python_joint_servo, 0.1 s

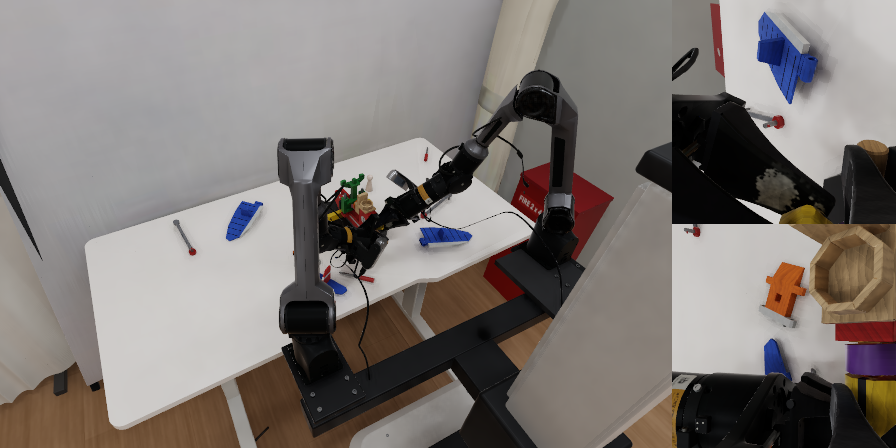R joints 39 108 -35 -40 -31 87, 253 -3 116, 29 69 -66, 5 -70 -71, 26. L joints -27 126 -37 63 -55 84, 229 5 77, 5 -86 -50, -4 50 -87, 14. Camera -392 449 840, 66 -33 -68, -45 -89 0
right.servo_j([0.675, 1.880, -0.618, -0.699, -0.536, 1.527])
right.gripper.move(0.026)
left.servo_j([-0.472, 2.192, -0.653, 1.108, -0.961, 1.467])
left.gripper.move(0.014)

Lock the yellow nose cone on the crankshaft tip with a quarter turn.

right.gripper.move(0.014)
left.servo_j([-0.460, 2.191, -0.648, 1.119, -0.964, 1.469])
left.gripper.move(0.012)
